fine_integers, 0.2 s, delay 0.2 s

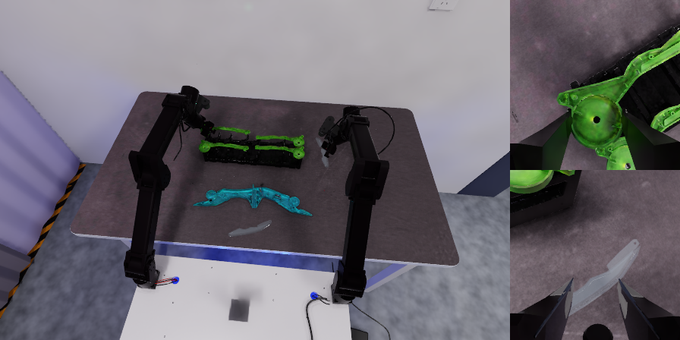R 572 -294 74, 39 30 -87, 86 -46 22, 39. L 565 209 126, 38 -22 -90, -54 -84 -2, 45. Camera -180 -47 941, 57 4 -82, 7 -100 0
57195,-29354,7403,-25237,-16105,-7823,3901,56532,20906,12627,28394,-8419,6719,4488

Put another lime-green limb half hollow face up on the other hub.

56267,-28430,9440,-25718,-15591,-7301,6286,54788,21204,13422,28952,-7582,6439,3240
